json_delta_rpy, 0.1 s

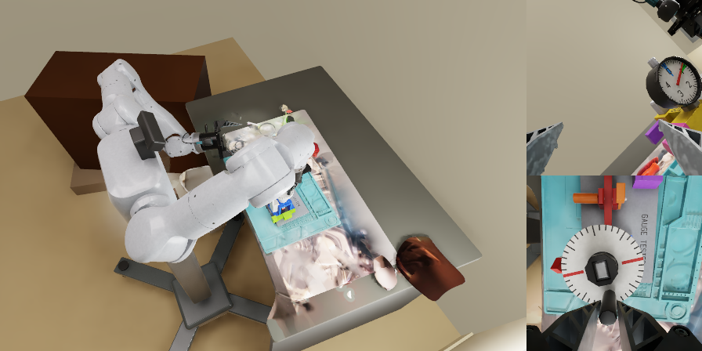R 414 -78 175, 0 0 -100, 100 0 0, 13. L 363 192 205, 87 -43 24, -19 -75 -64, 82. Camera 68 -577 1118, 26 51 -82, 89 -45 0

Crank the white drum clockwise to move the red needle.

{"right": {"position": {"x": -2.7, "y": -0.1, "z": -0.9}, "grip": 0.09}, "left": {"grip": 1.00}}
